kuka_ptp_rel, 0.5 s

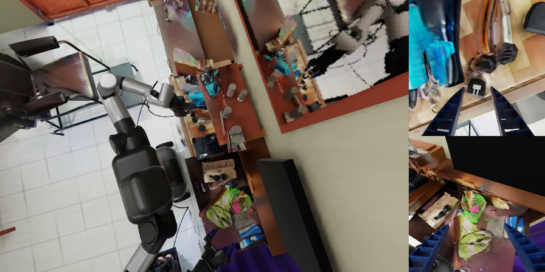R joints 62 -49 -70 -129 56 -58 44, 240 -420 337, 74 30 -60, 37 -93 0, 102. L joints 27 92 21 -133 -99 -64 -99, 284 340 182, 25 -13 -96, -45 -89 0, 49. Camera 300 3 1360, 3 11 -99, 93 -36 -1

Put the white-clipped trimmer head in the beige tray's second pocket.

L: PTP_REL {A1 -1.13, A2 0.96, A3 -2.78, A4 0.39, A5 -0.87, A6 1.70, A7 -0.62}
L: GRIP(48.3)
